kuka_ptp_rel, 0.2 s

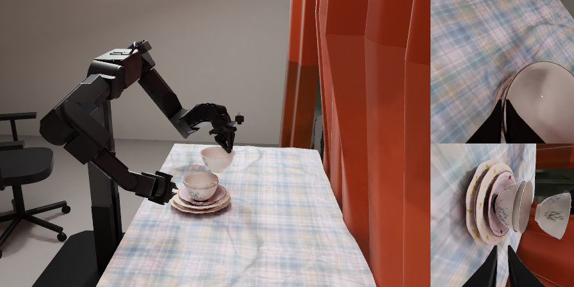R joints 10 82 39 -94 40 -26 -34, 275 -360 118, 40 78 -48, 24 42 88, 12. L joints 38 0 -51 93 41 28 -71, 448 -130 187, 35 -58 -74, -57 -75 32, 5. Camera 566 -1766 813, -10 93 -34, 99 10 0

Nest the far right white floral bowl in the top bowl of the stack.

R: GRIP(12.2)
L: PTP_REL {A1 -2.34, A2 1.54, A3 -3.11, A4 -0.03, A5 -0.57, A6 -0.26, A7 1.67}
L: GRIP(0.0)
